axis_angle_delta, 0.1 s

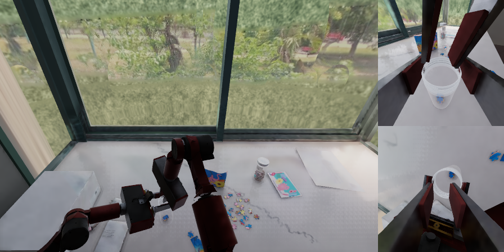R 519 91 151, 22 21 -95, -80 -51 -30, 22. L 521 92 125, 44 -84 -30, -88 -47 0, 49. Base. Camera 86 0 723, 85 0 -52, 0 -100 0

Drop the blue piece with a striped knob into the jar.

right position: -0.1 -0.4 0.5; rotation: 0.64 0.07 -0.77 0.2; gripper: 2.1
left position: 0.1 -0.1 0.2; rotation: 0.96 -0.06 -0.27 0.3; gripper: 3.9
